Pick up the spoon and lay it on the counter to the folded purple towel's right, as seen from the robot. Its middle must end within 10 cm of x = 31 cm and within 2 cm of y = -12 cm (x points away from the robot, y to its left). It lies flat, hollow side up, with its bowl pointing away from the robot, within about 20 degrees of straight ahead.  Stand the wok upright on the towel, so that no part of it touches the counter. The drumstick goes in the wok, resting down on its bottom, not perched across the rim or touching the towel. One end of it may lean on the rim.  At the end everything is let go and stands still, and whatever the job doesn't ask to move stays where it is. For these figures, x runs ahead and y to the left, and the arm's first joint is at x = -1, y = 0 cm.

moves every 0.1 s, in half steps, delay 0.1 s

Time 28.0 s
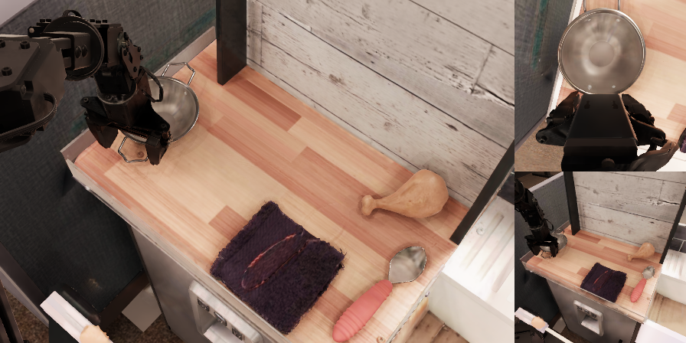C559 R468650347500600502407499536050

R493508495498498500460
R493504495498498500460
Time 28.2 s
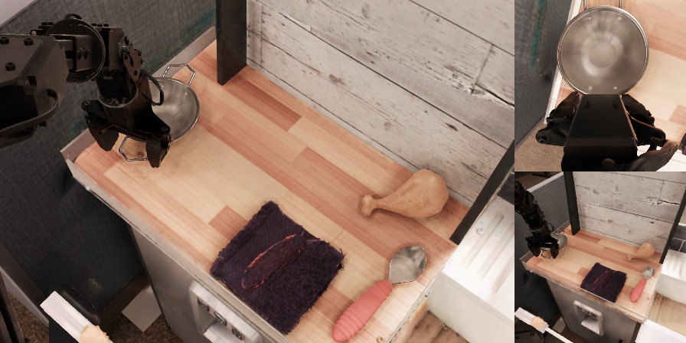C559 R468652347500600501407500536044

R491502498500498498464
R493502497500496498465
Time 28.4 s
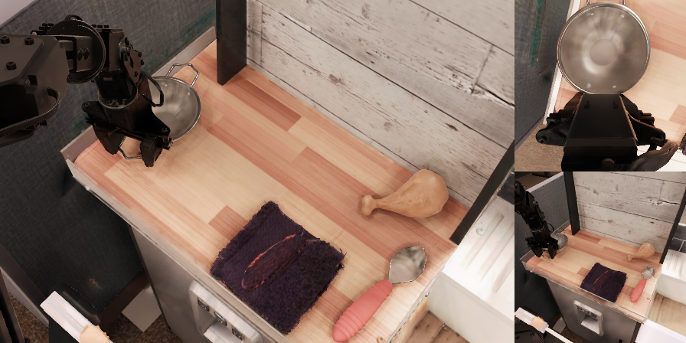C559 R468652347500600501407500536036

R491502496498496500465
R491502496
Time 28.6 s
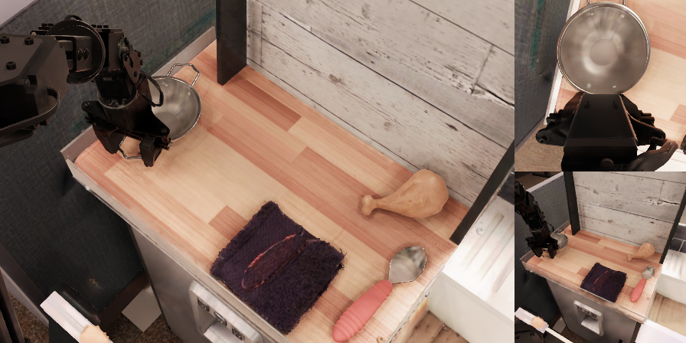C559 R468652347500600501407500537036

R493484495
R496468493
R512462471500512500490
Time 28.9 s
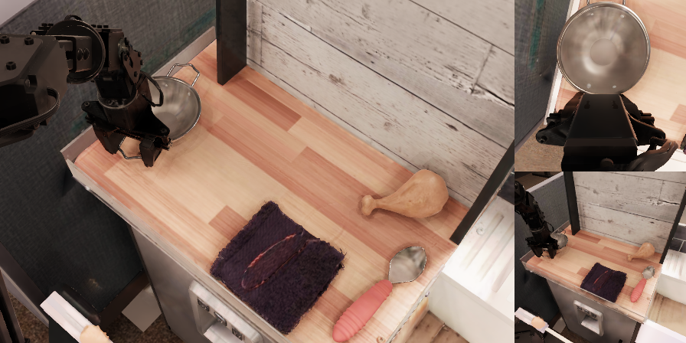C559 R468652347500600500407500537036

R527462453502526500490
R521474465502520500490
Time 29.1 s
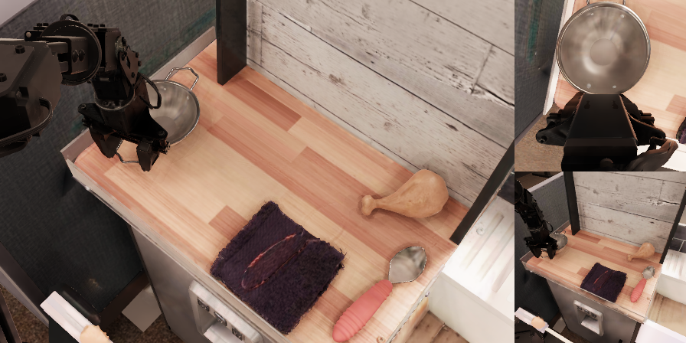C559 R468649343500600499408500540036

R529484463502522500490
R536488447500530500490
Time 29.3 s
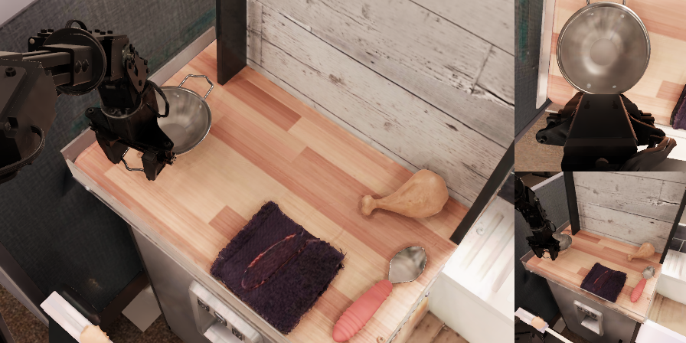C559 R471647340500600499411500546036

R531490456500524500490
R534488460502526500490
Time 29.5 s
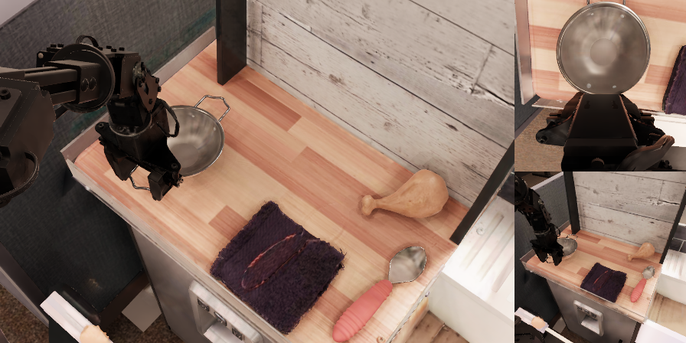C559 R474647334499600497416501554036

R538492449502532498490
R532494458502526498490
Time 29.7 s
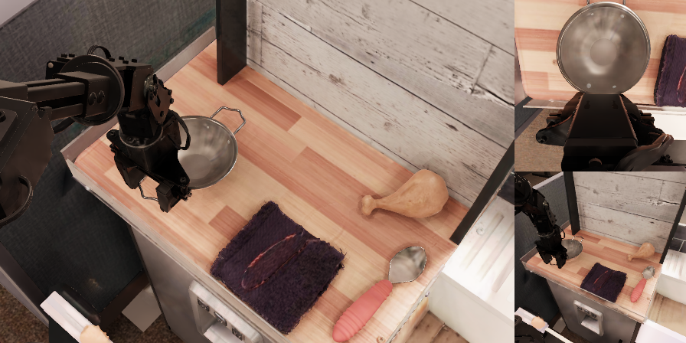C559 R476646330499600497422501562036

R534492460504526499490
R540492448502530498490
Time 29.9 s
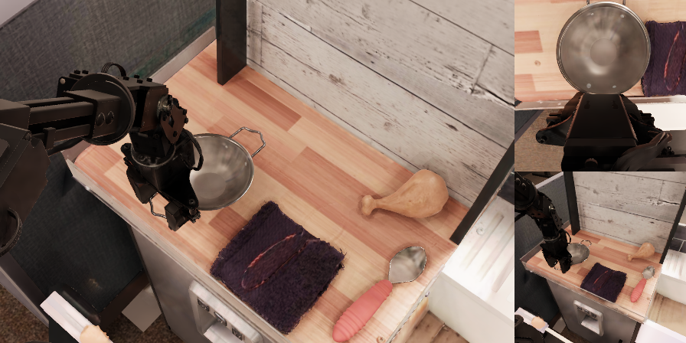C559 R479646326498600498427500569036

R533494456502526498490
R532494460502524498490
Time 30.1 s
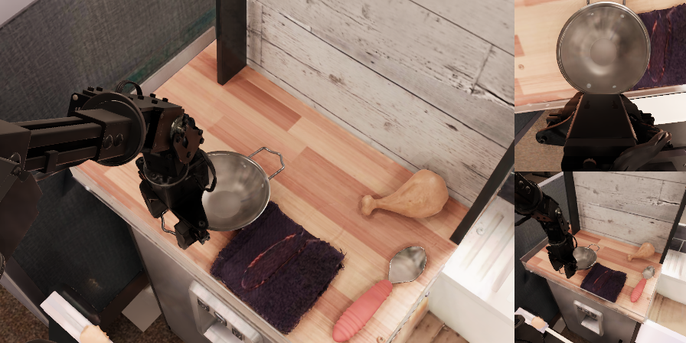C559 R483646321498600498435501576036

R534496458502524498490
R532496460502524498490
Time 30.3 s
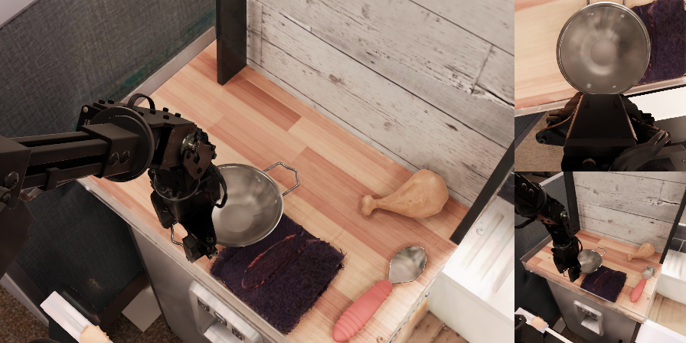C559 R485646317498600498441500580036

R527500465502520498490
R523502473502516498490
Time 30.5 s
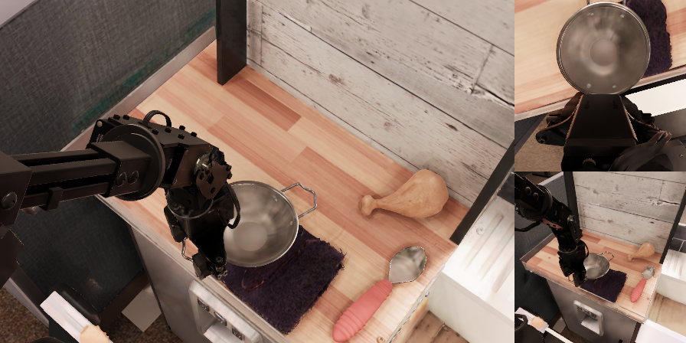C559 R488646313498600498447500585036

R517504476500514500490
R514502481500510498490
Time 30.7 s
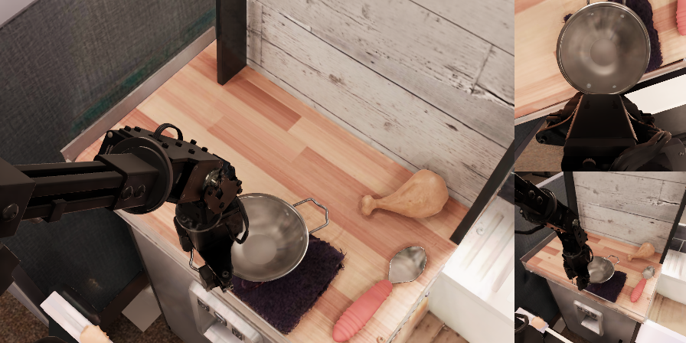C559 R490646311498600499452500588036

R509500486500508498490
R506504490
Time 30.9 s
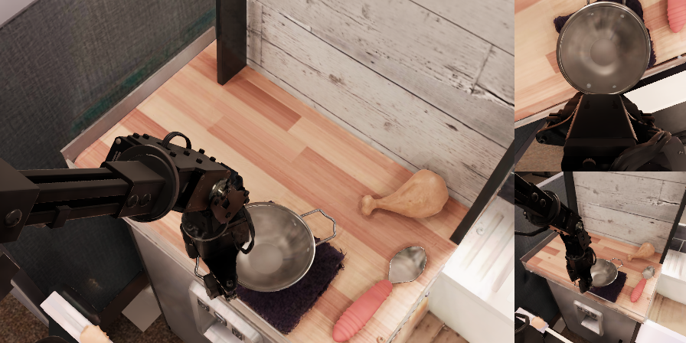C559 R491647309498600498455500589036

R505510493
R505512493
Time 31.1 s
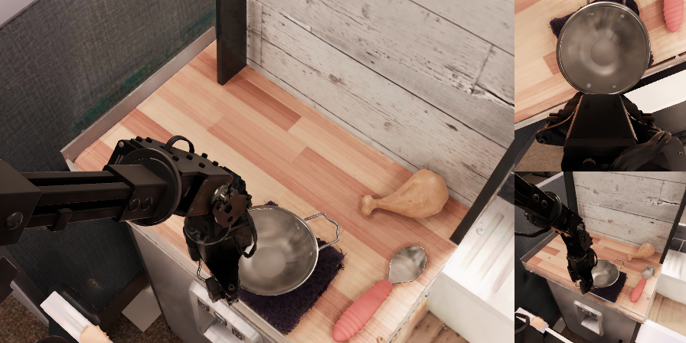C559 R491647309499600499456500590036

R504514491
R503510493
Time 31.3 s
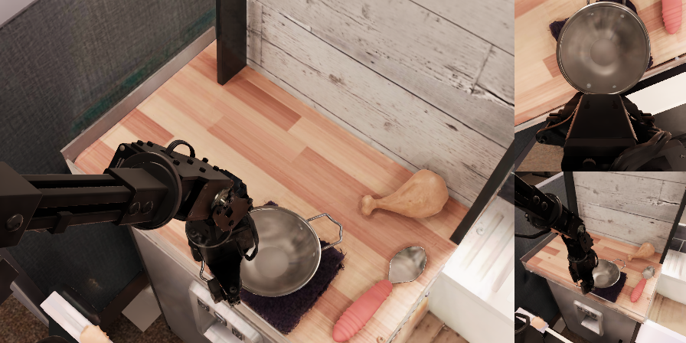C559 R492647309500600501457499590036

R501506494
R499502496
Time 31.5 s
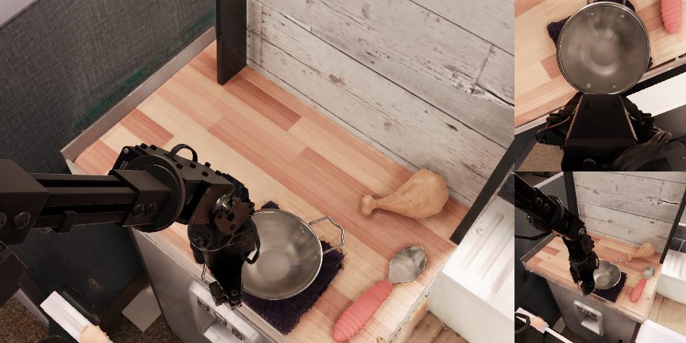C559 R492648309500600501458499591036

hold
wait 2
R501506496
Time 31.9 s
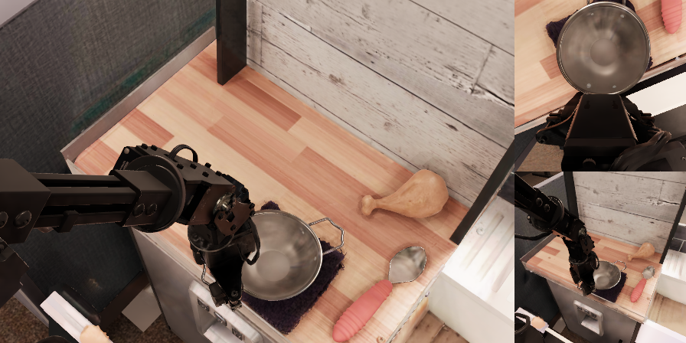C559 R492648309500600501458499591036

R501514496
R502514498
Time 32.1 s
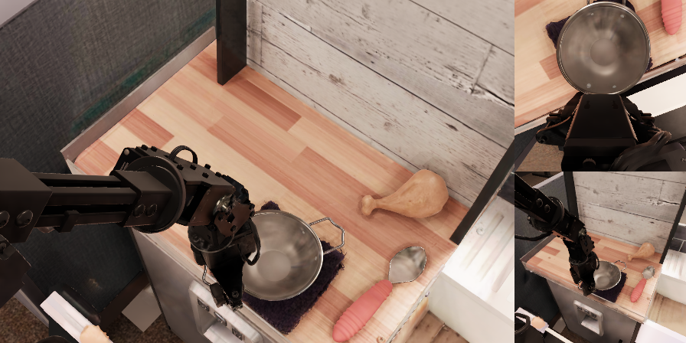C559 R492649309500600501457499591036

R499510496
R499506496498500500516
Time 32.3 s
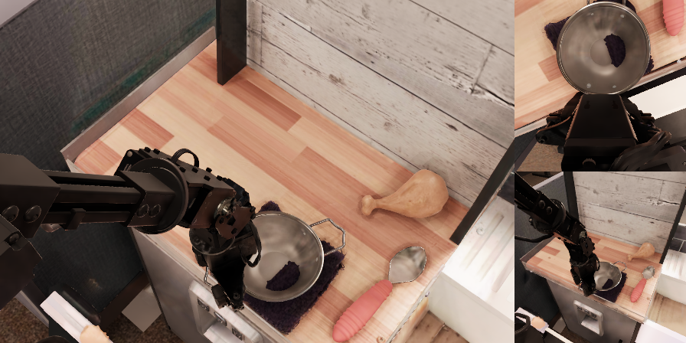C559 R493650309501600501457499590036

R497506495498500502516
R497506495498500502513
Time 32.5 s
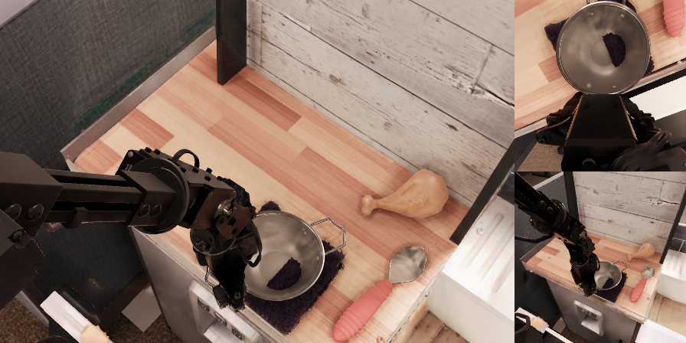C559 R493650309501600501457499590043

R499502496
hold
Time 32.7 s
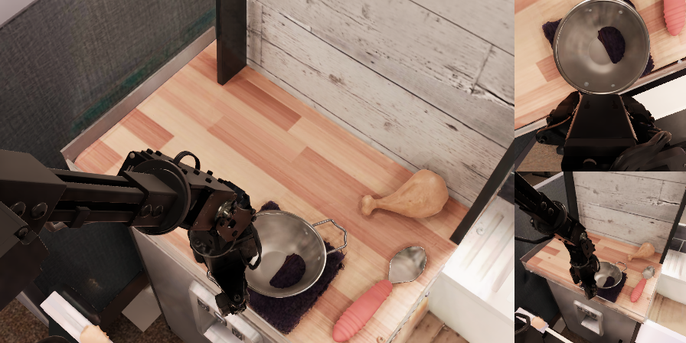C559 R493651309501600501457499590050

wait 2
R498484498
R498466498
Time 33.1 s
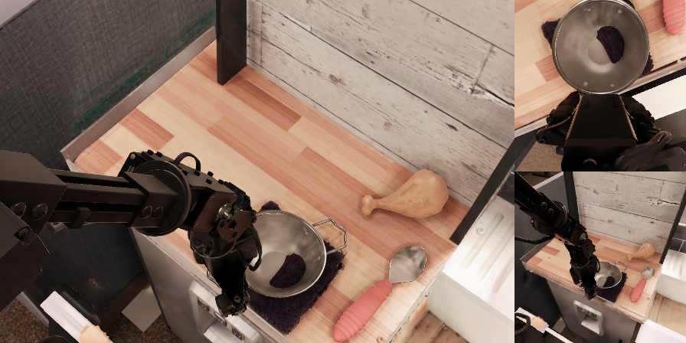C559 R493651308500600500457500590050

R514442509501506496492
R529426520506512490492
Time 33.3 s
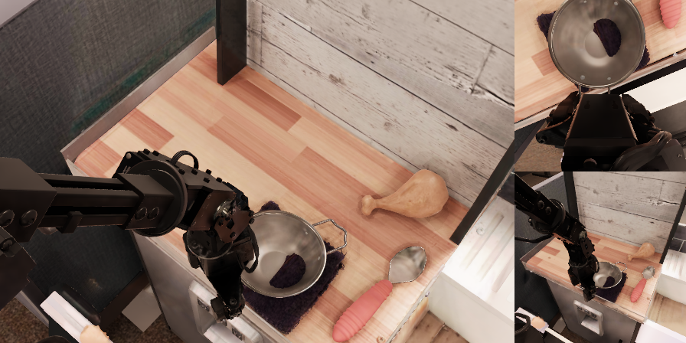C559 R492648307498600497457502590049

R553444536510512488495
R566472539508514488500
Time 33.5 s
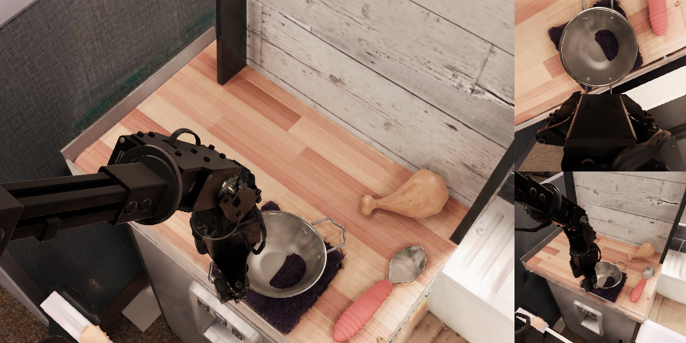C559 R495642309501600500460500592043

R565486535504514491500
R562498532501514494500
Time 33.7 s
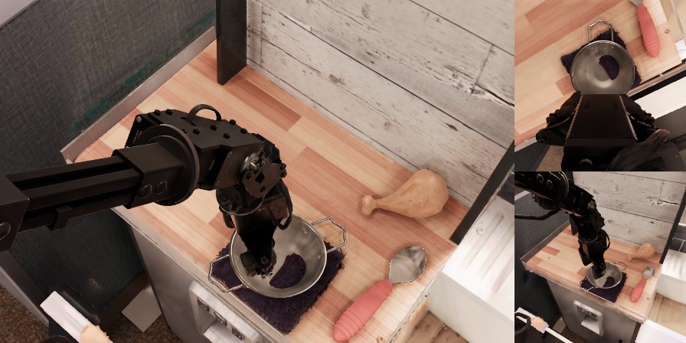C559 R502638314506600504464498593043

R564506533501514494500
R565510535501514494500
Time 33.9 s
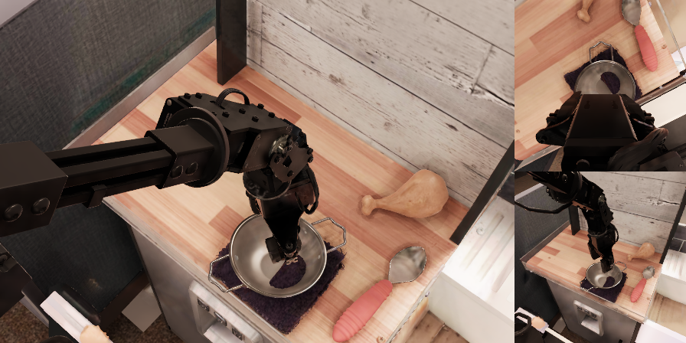C559 R508638317508600504468499595043

R565510535500514492500
R567510535500514492500
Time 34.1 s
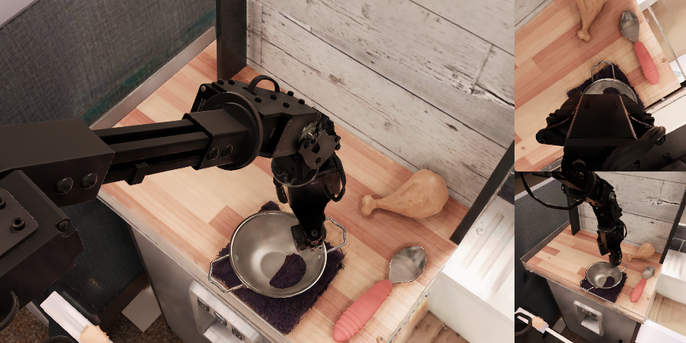C559 R514639320511599503473500596043

R558508532501512494500
R553510529501510494500
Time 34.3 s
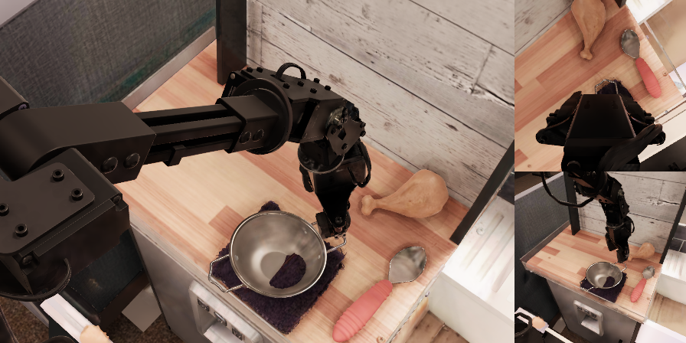C559 R520640324513599503477500597043

R551512528501510494500
R542510522501508494500
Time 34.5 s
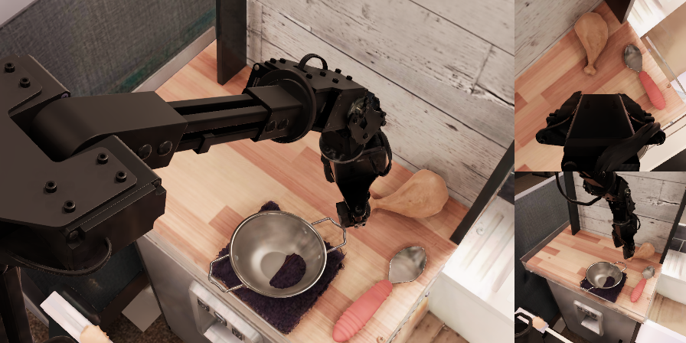C559 R525641327516599503480500598043

R534510517501508496500
R530508516501506496500
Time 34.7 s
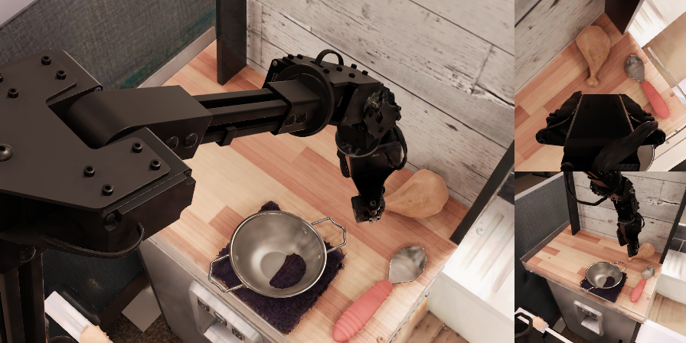C559 R529642329517598503483500599043

R528510514499506496500
R523508511501504496500
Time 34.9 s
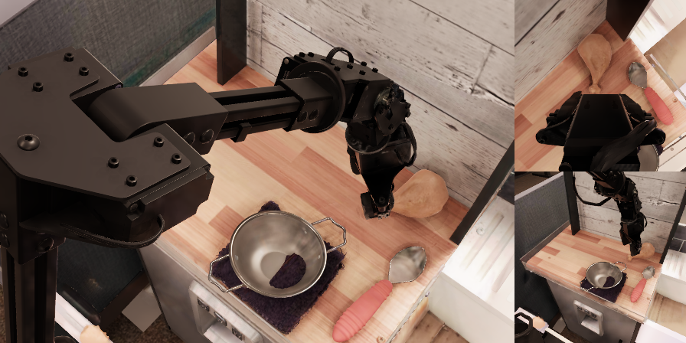C559 R531643330518598503485500599043

R514504509
R511504506
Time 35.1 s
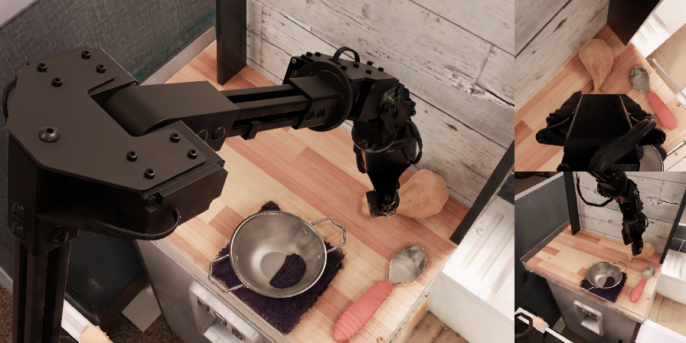C559 R532644331519598503486500599043

R510508506
R509512504
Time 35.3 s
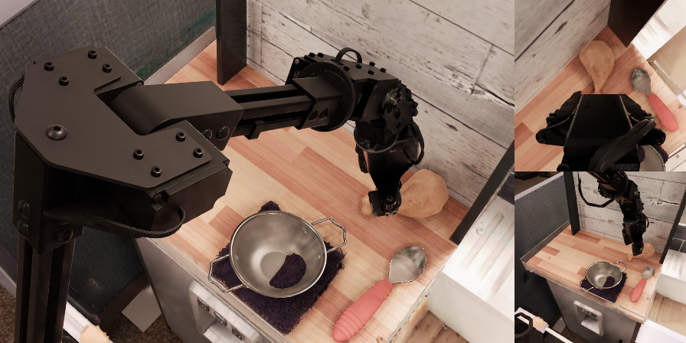C559 R533645331519598503486500599043

R509512504
R509508504
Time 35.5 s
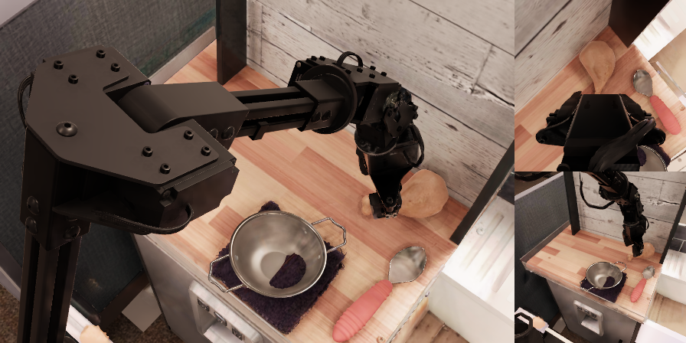C559 R533646331519598503485500599043

R507502503
R505498503
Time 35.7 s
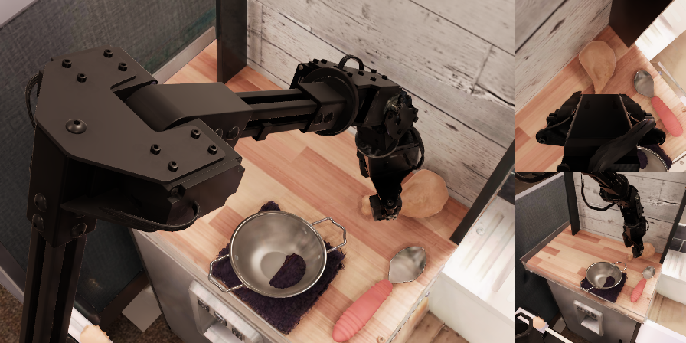C559 R534647331519598503486500599043

R507496503
R507496503
R505498503
R505498503
R505496503
R505498503
R505496503
R505498503
R505496503
R505498503
R507496503
R506508507
R508522510
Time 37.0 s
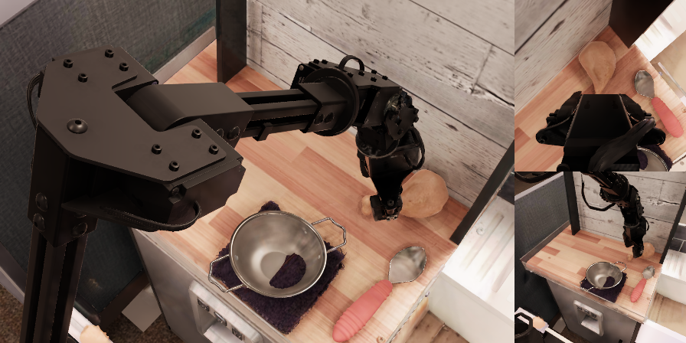C559 R534647331519598503486500599043

R506530509
R504532507
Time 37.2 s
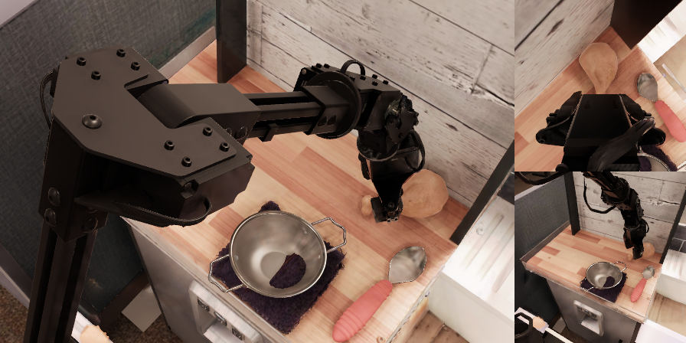C559 R534650332519598503486500599043

R503528503
R503522503
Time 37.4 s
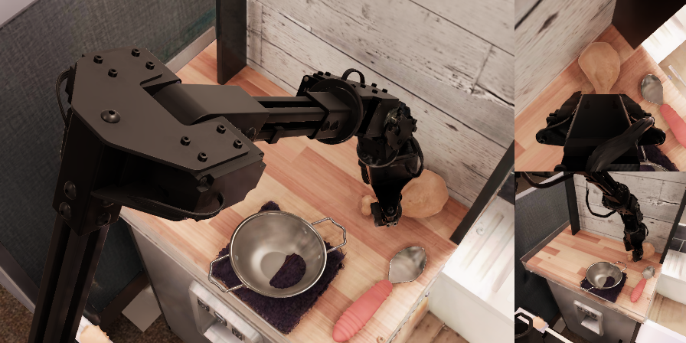C559 R535653332520598503486500599043

R503516503
R501510504
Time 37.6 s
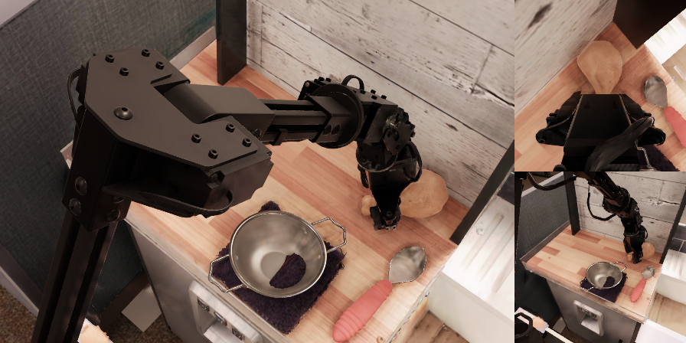C559 R535655333520598503486500599043

R503506503500500498460
R503500503500500498460
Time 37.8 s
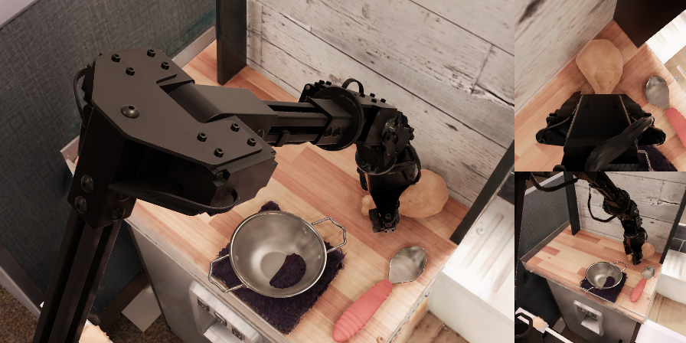C559 R535656332520598503486500599035

R501498504500500498473
R501500504500500500484
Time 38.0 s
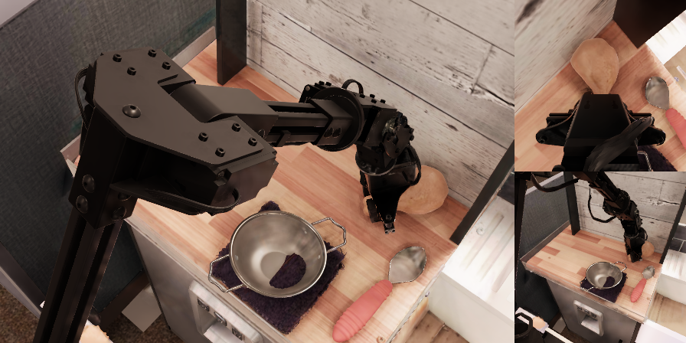C559 R535656332520598502486500599017

R501498504502500500484
R501498504502500500484
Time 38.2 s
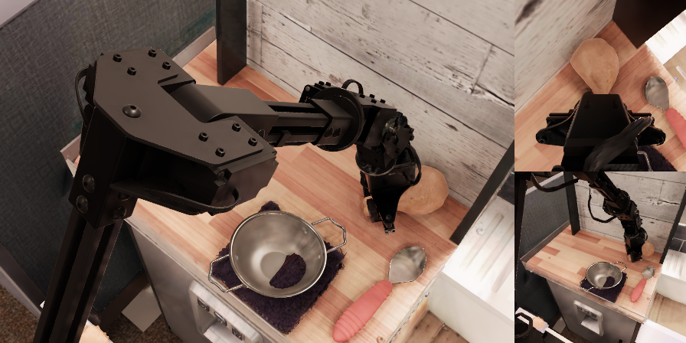C559 R535656332520598502486501599016

R499482504
R499464504
R487444499500510508490
R474432495498516519490
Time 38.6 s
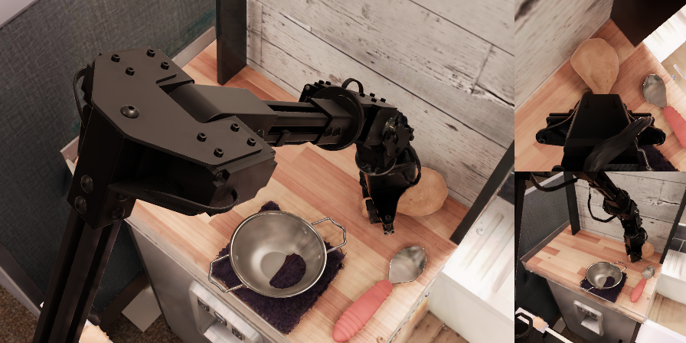C559 R534655331517599500488502599016

R460434496503520522490
R449442491506522525490
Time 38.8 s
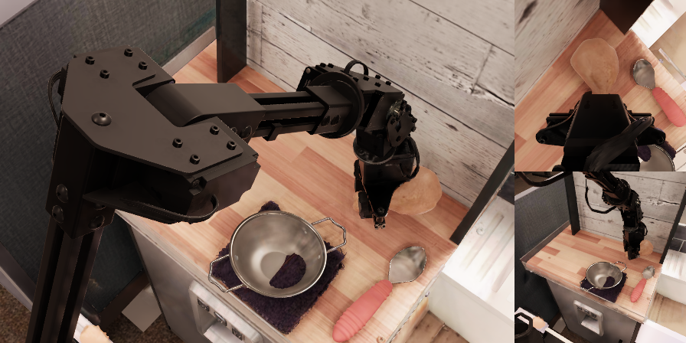C559 R530649330509600497494503600016

R441452484504522528490
R438460479502522526490
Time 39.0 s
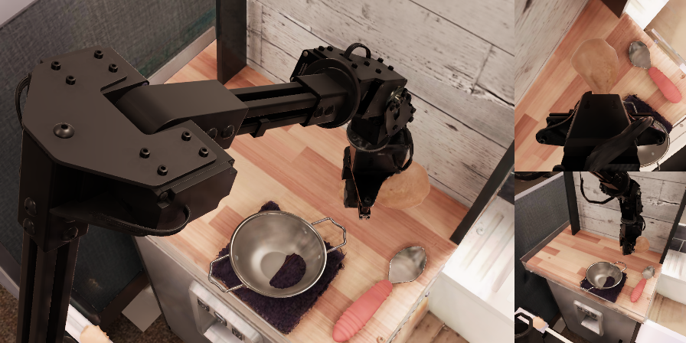C559 R525644329500600499501501600016

R462474486503514516490
R461476488505514515490
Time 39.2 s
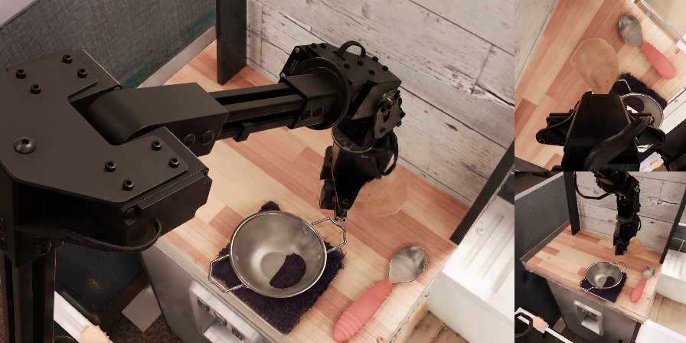C559 R520641327491600499506501600016

R443472482505520523490
R460478486502514518490
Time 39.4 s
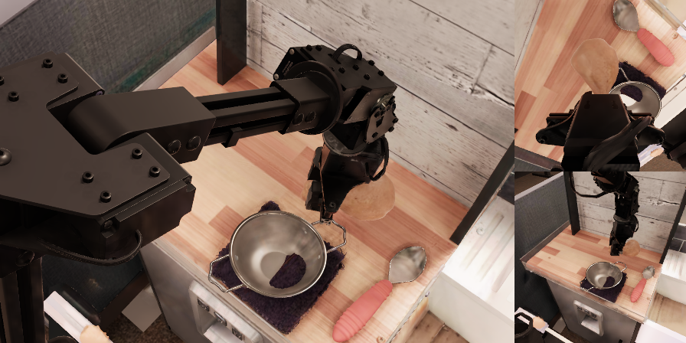C559 R515639326484599501511501599016

R462476486503514516490
R443474482507522523490
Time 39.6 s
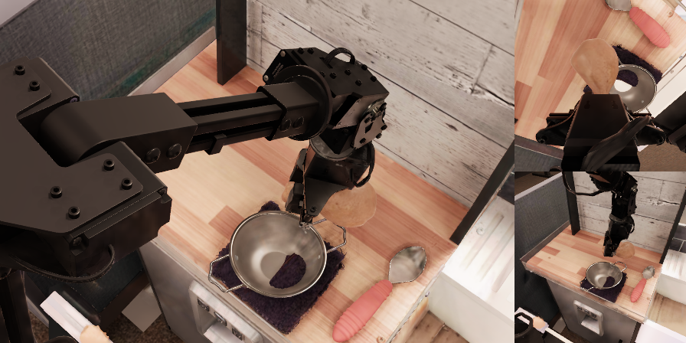C559 R511637324478598502516501599016

R458478487505516515490
R463488488505512515490
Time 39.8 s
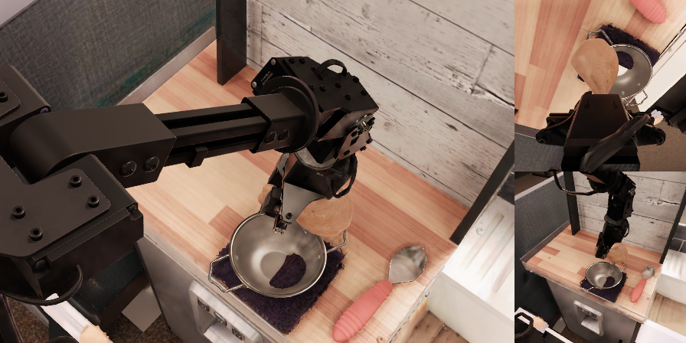C559 R505636323471596506522501598016

R456496485506516519490
R458498485506514517490
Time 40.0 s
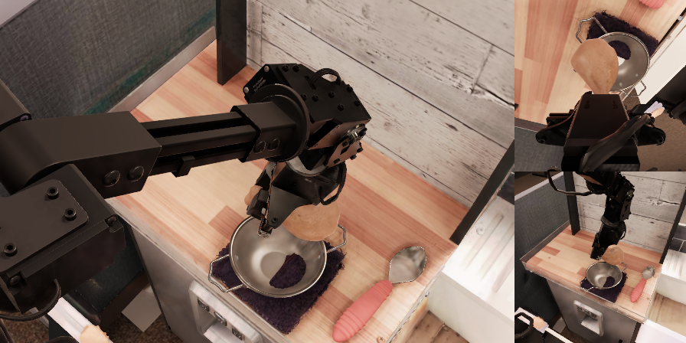C559 R501635321466594509527500596016

R476508493505512513490
R487516497504510511490
